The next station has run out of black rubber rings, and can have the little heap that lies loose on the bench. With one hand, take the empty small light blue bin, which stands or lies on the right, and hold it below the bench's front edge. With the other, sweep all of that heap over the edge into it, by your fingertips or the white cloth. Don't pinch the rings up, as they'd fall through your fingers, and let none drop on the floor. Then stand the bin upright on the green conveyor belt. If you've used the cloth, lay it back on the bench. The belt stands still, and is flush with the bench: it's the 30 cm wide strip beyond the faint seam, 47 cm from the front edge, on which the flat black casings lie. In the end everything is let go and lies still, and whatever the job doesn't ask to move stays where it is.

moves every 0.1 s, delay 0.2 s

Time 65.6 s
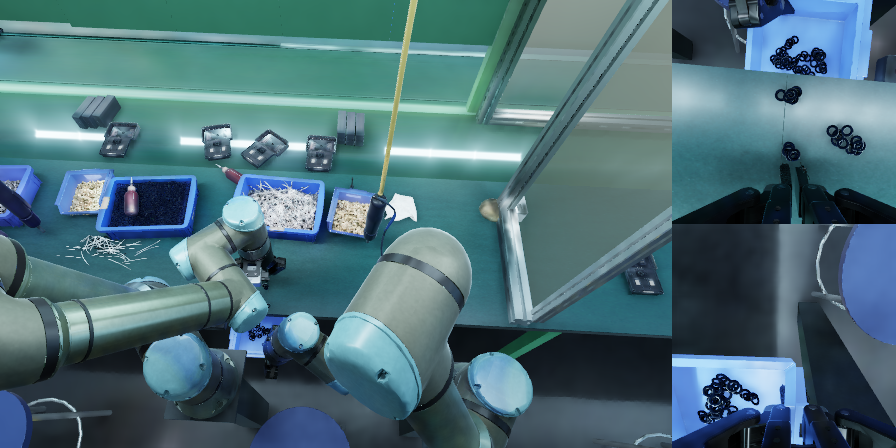C559 R455769308466594505495503400007 L453747356500600500400500500006

hold
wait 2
L501506499500501500500
L503511498500503500500
L504516496500504500500
L503511497
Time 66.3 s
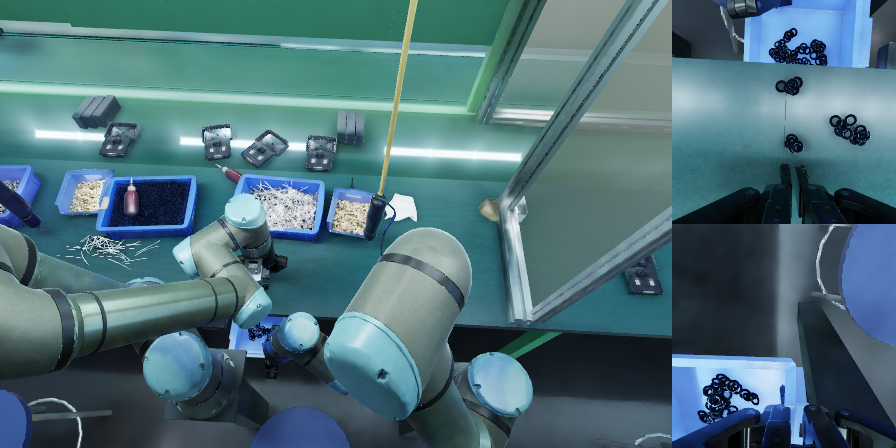C559 R455769308466594505495503400007 L454749356500600500400500502006

L501505492
L499501487
L499500482
L499501483
L500500483
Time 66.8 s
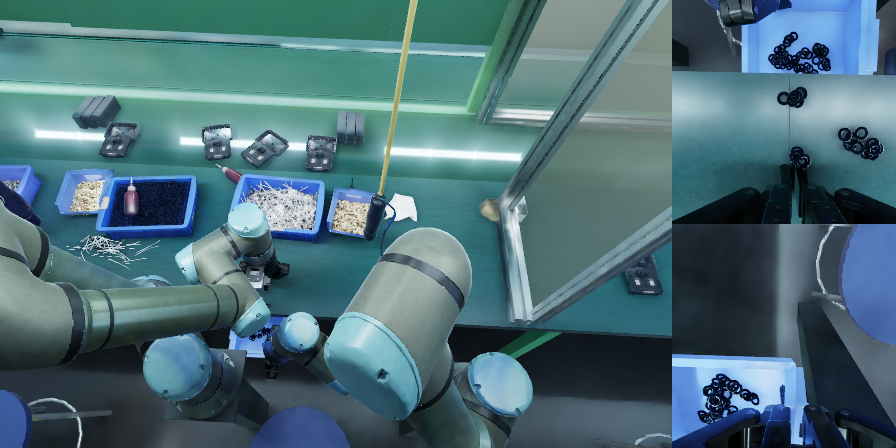C559 R455769308466594505495503400007 L454751352500600500400500505006

L499501483
L499500483
L499501484
L499500484
L499501483
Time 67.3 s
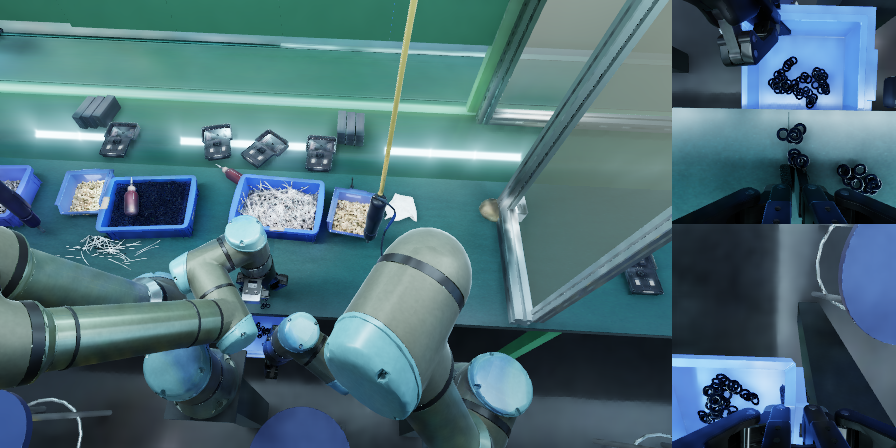C559 R455769308466594505495503400007 L454751344500600500400500505006

L499501483
L499501483
L499500485
L499500486
L499501487
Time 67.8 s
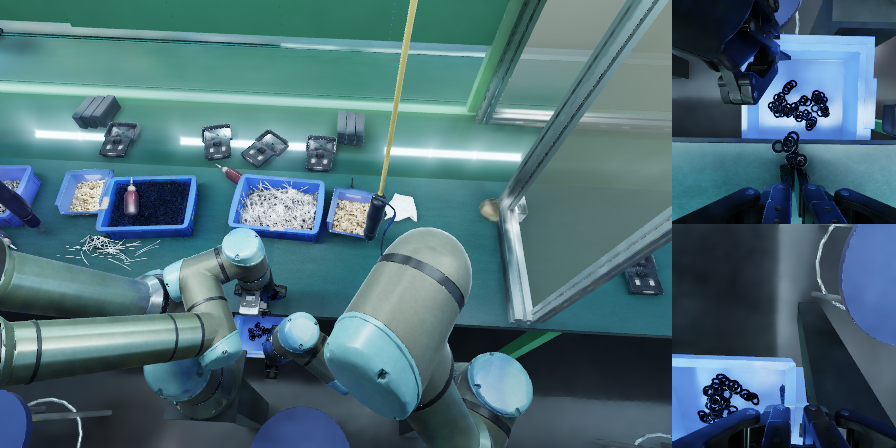C559 R455769308466594505495503400007 L454751337500600500400500505006

L499501488
L499501490
L499501493
L499496500
L499491506
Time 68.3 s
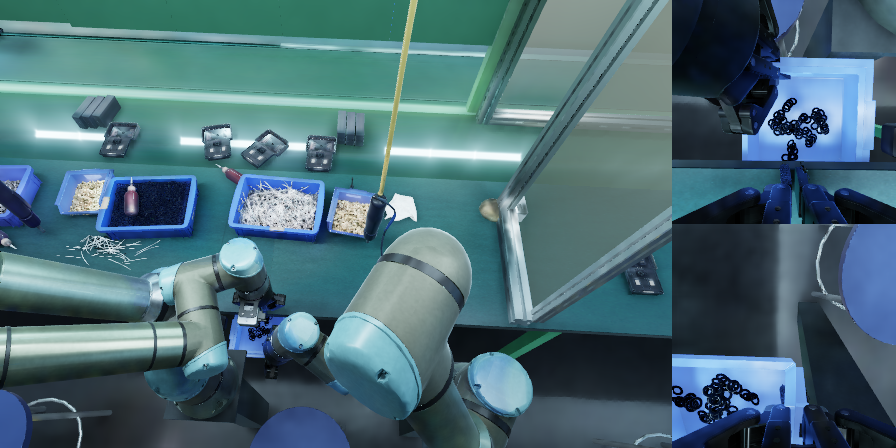C559 R455769308466594505495503400007 L454751332500600500400500505006

L500486510
L500487510
L500487509
L499493506
L499497502
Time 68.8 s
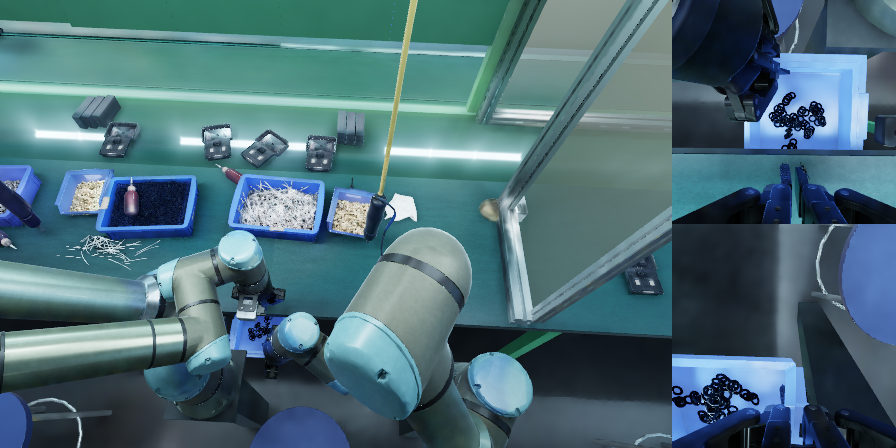C559 R455769308466594505495503400007 L454746336500600500400500505006

hold
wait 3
L497500504500497500500
L490500515500490500500
L478501529500481500500
L467502539500474500500
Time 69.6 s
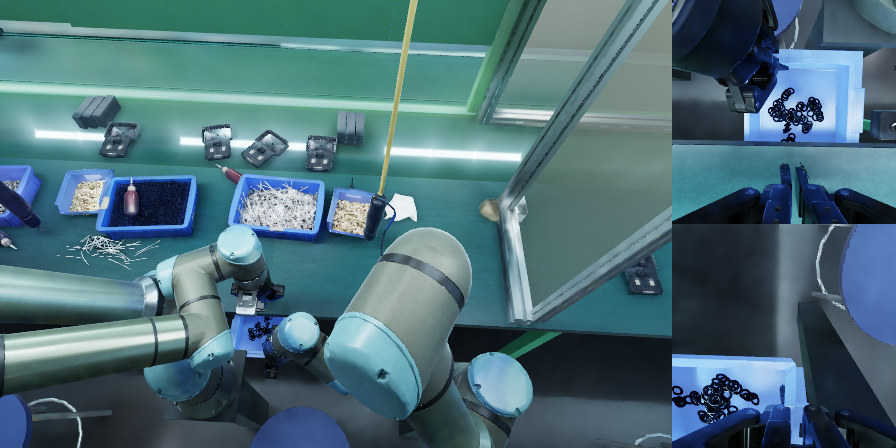C559 R455769308466594505495503400007 L452746338500600500400500501006

L460504541500472500500
L461505535500475500500
L470504524500483500500
L485502511500492500500
L497500504
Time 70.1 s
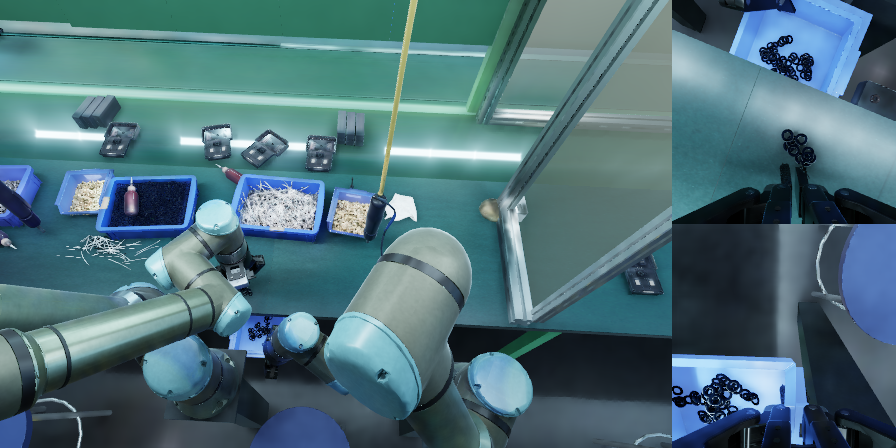C559 R455769308466594505495503400007 L437747354500600500407500464006

hold
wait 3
L501505499
L501511498
L501516496
L502511492
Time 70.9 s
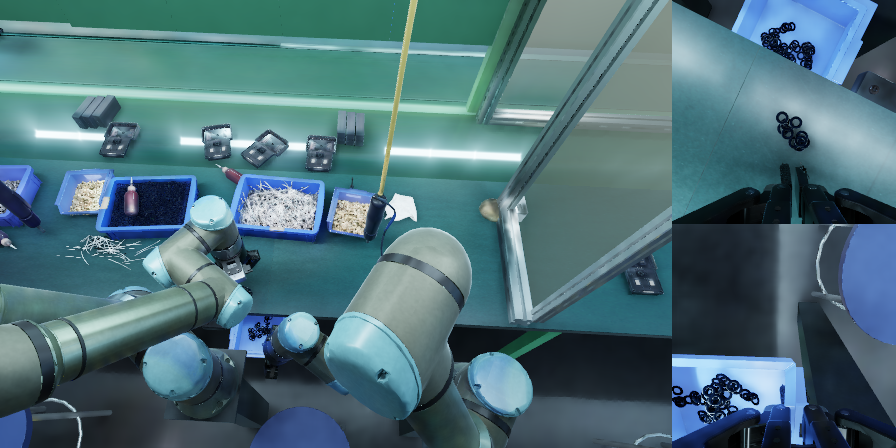C559 R455769308466594505495503400007 L436749355500600500408500462006

L505505487499500500500
L506500484
L506500484
L506500484499500500500
L506501484
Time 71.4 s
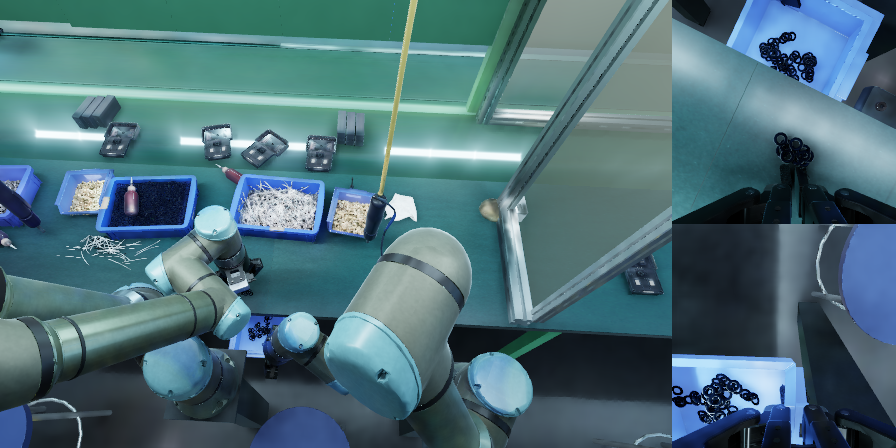C559 R455769308466594505495503400007 L438751350500600500408500462006

L506501484
L505501484499500500500
L506500484
L506500484
L506500484499500500500
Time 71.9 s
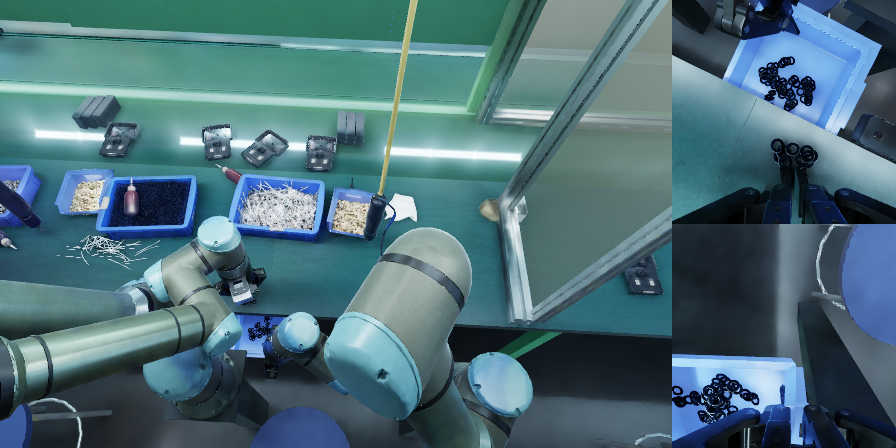C559 R455769308466594505495503400007 L441751343500600498408500462006

L506501485
L506501485
L505501486499500501500
L504500487
L503500489
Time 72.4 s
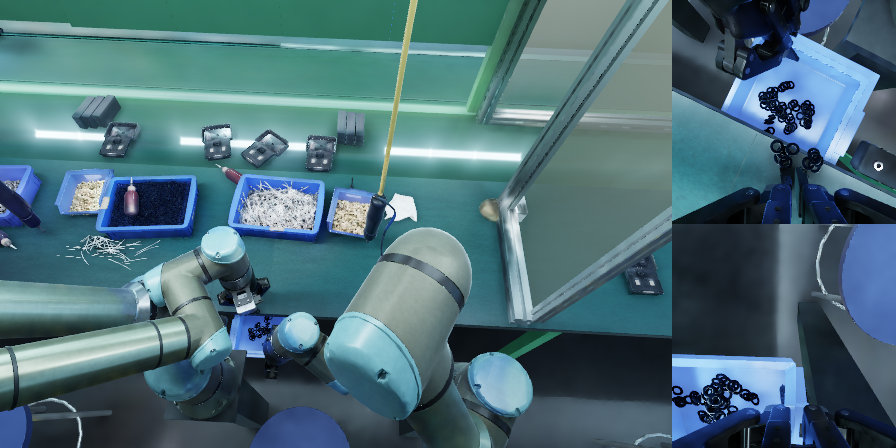C559 R455769308466594505495503400007 L444751336500600497408499462006

L503500490
L502501492
L501501495
L500501498
L498496503
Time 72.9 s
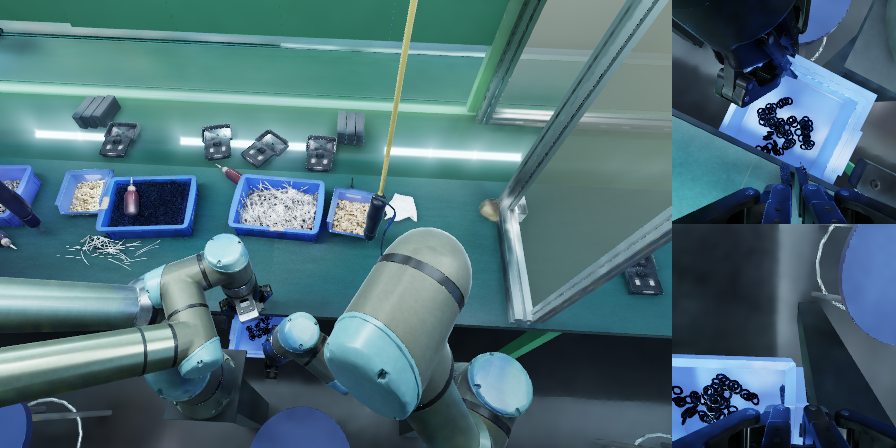C559 R455769308466594505495503400007 L446751332500600497408499462006

L496491506501500500500
L495487509
L496486509503500500500
L496487509
L498492505
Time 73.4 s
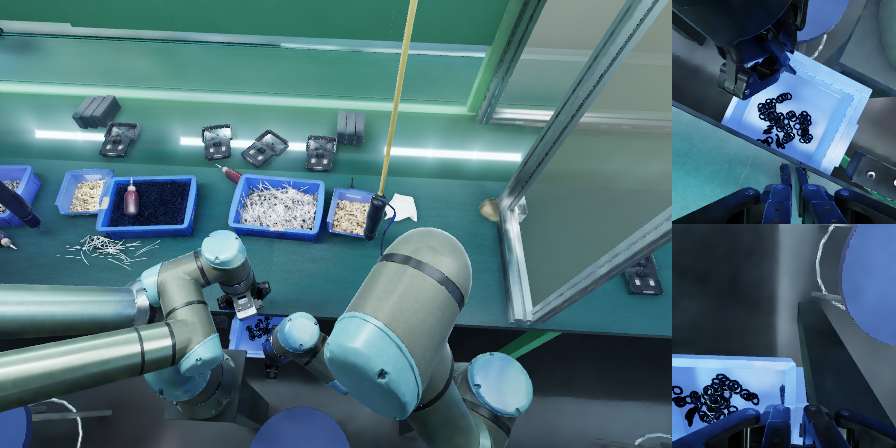C559 R455769308466594505495503400007 L444748335500600498408499462006

L499497502
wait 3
L499498502
L499492508500502500500
L499483516500503500500
L498476525500505500500
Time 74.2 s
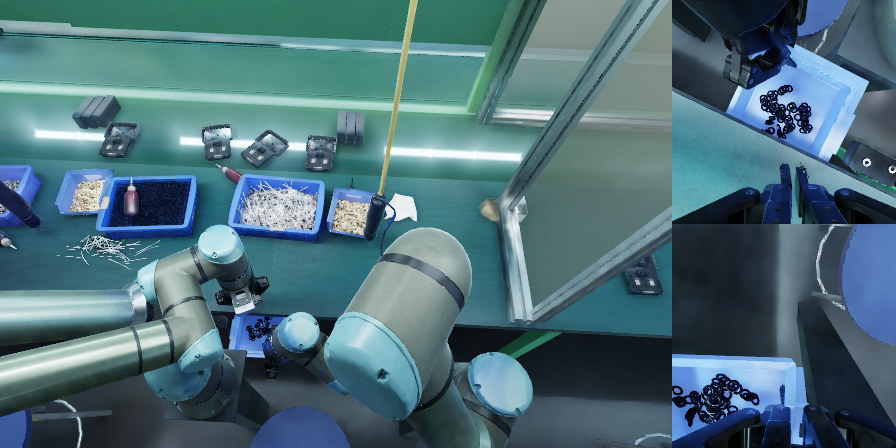C559 R455769308466594505495503400007 L444745337500600500407500462006

L495471533500506500500
L491469540500507500500
L488469544500506500500
L484472546500506500500
L480476545500506500500
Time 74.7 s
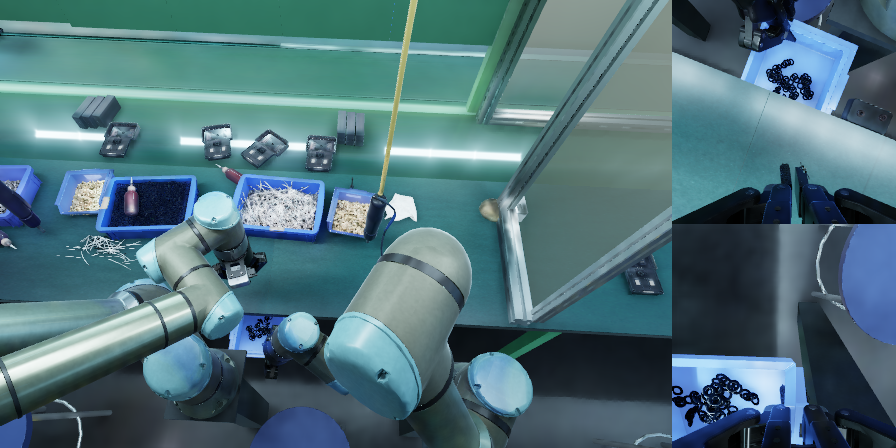C559 R455769308466594505495503400007 L442732352500600500404500471006

L478481540500506500500
L481486532500504500500
L487492520
L494496509
L498499502
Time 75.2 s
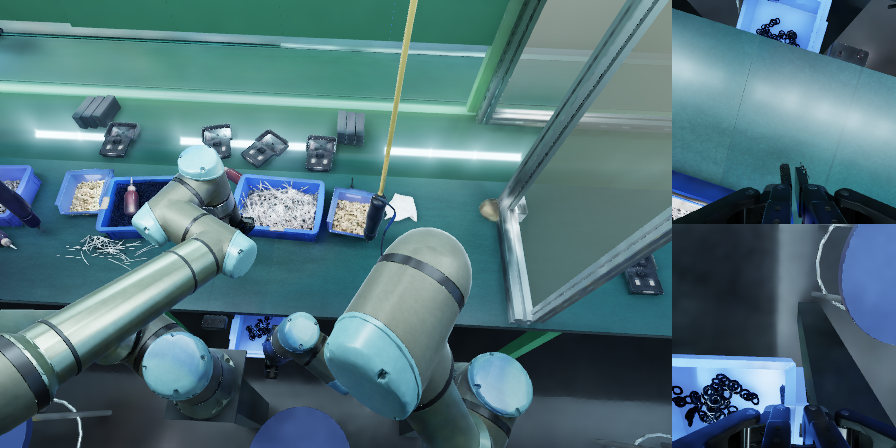C559 R455769308466594505495503400007 L434724369500600500402500478006

hold
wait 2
R512499496498502499493
R539495486494507495493
R573491472489513491493
R592490460486517489493
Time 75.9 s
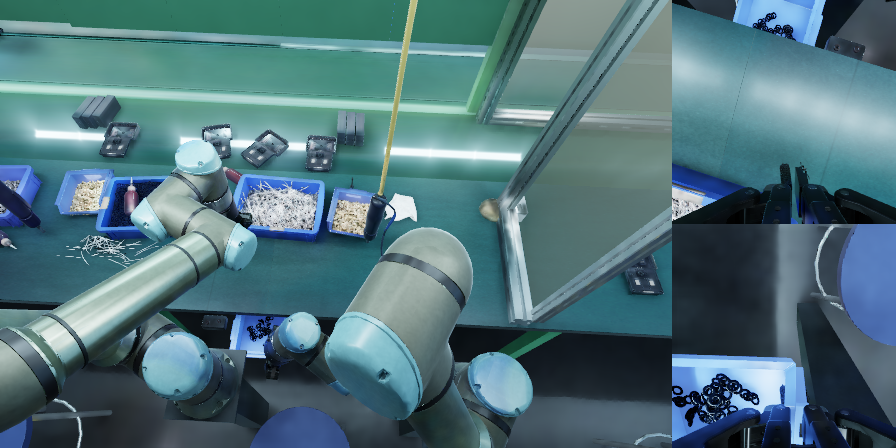C559 R460769306468595503492501400007 L434723370500600500402500478006

R590493456486517490493
R564497465490513493493
R530499483495506497493
R507500496
hold
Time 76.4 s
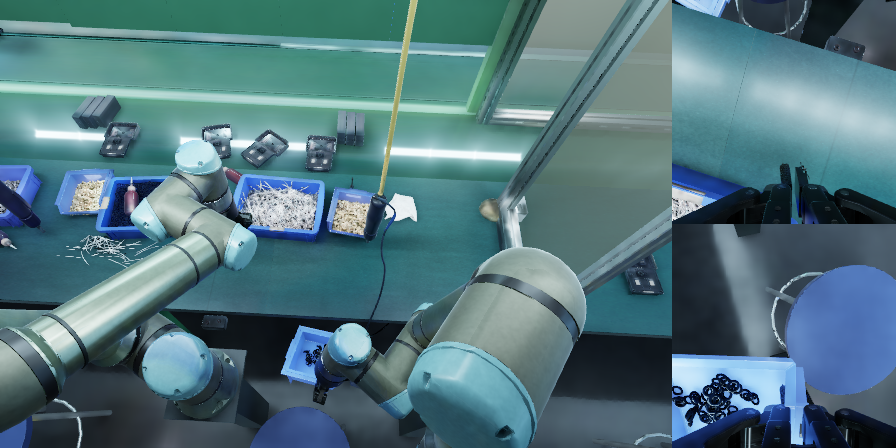C559 R492766289480598492470486406007 L434723370500600500402500478006

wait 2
R500498499500501500493
R502493498501503499493
R505486496501506498493
R508478494502508497493
R510472492502511496493
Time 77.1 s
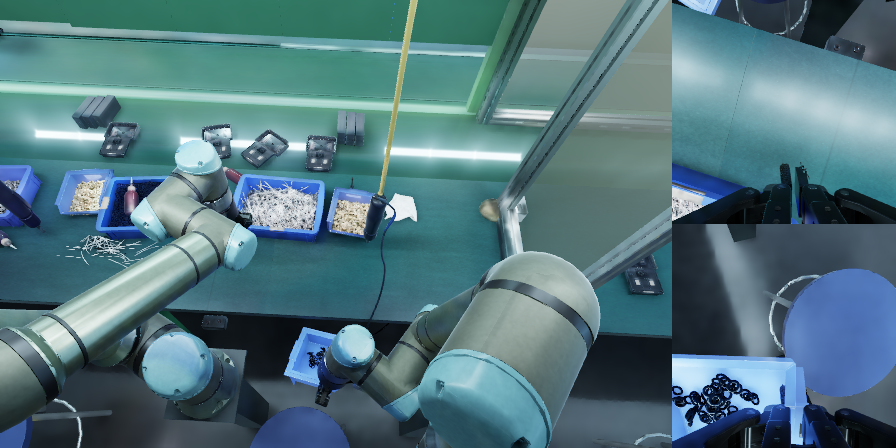C559 R492764289480598493467486406007 L434723370500600500402500478006

R514467490503513496493
R519464488504514496493
R523463487504515497493
R526464486504515498493
R529466486504515498493
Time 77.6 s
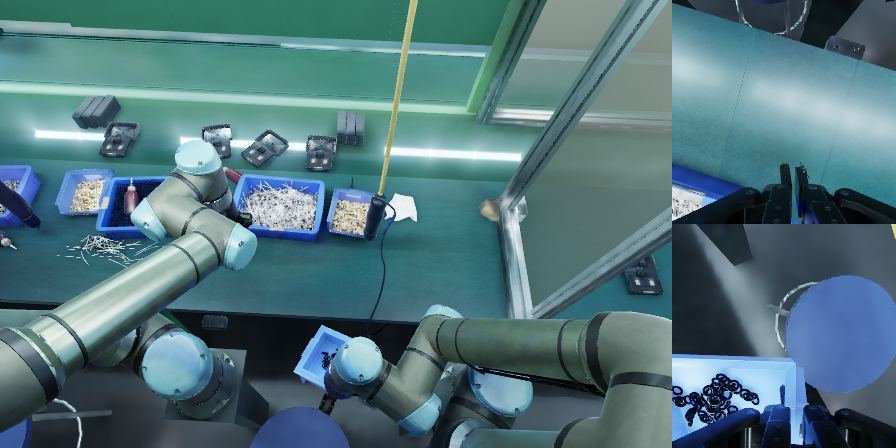C559 R500750283486599500449493414007 L434723370500600500402500478006

R530469487505514499493
R529473489505513499493
R526479491504511500493
R521484493503508500493
R513490496502505500493
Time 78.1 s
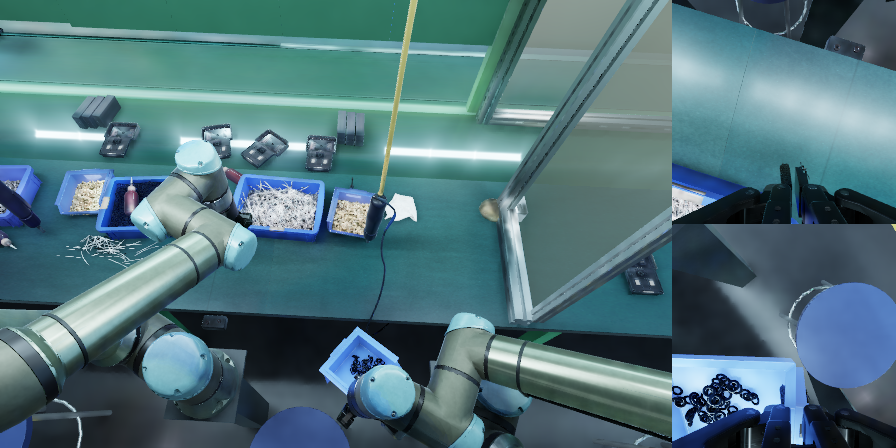C559 R513737277489599509432499427007 L434723370500600500402500478006

R505495498
hold
hold
hold
hold
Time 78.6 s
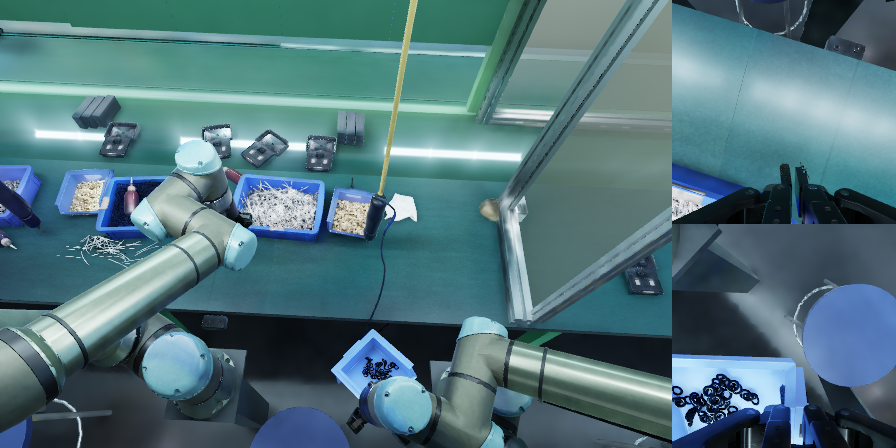C559 R516734276490599511428501430007 L434723370500600500402500478006

R499498504
R498493513500504500493
R498485526501508499493
R499476538501513499493
R503469549502516498493
R509464556501520497493
R518459560502522496493
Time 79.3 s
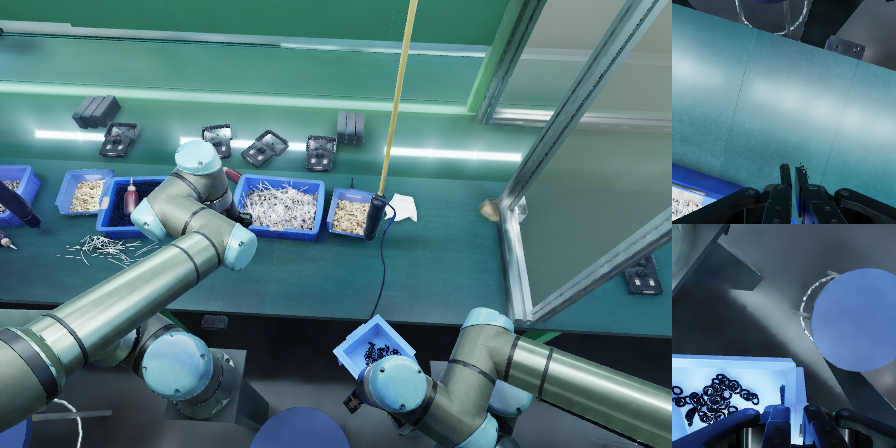C559 R516727288493599514420502441007 L434723370500600500402500478006

R527456559501523496493
R535453554501524497493
R541454547500524497493
R544455538501523496493
R545459529500521496493
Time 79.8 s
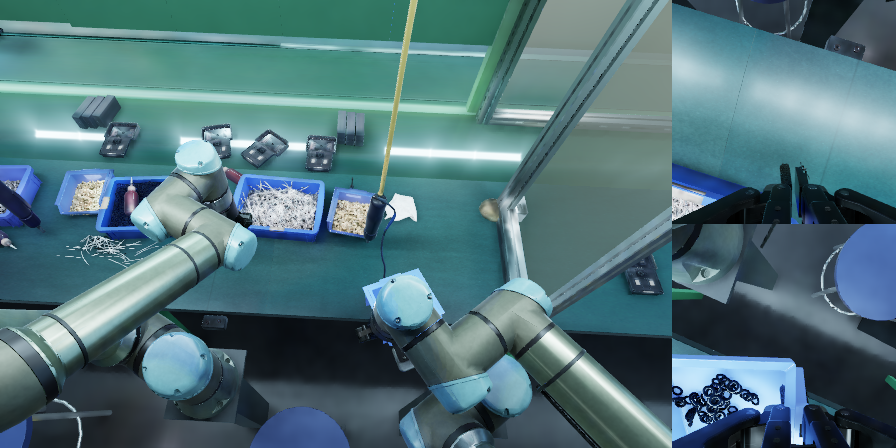C559 R529707313504599516404508474007 L434723370500600500402500478006

R541463520500519497493
R536469512499516498493
R527477506499512498493
R517486502499507499493
R507494500500503499493
